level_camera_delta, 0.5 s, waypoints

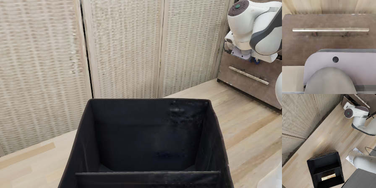R 489 356 859, 55 77 34, -52 0 85, 15. Camera 566, 0 52 85, 100 0 0

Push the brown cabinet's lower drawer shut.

R519500513500500500499
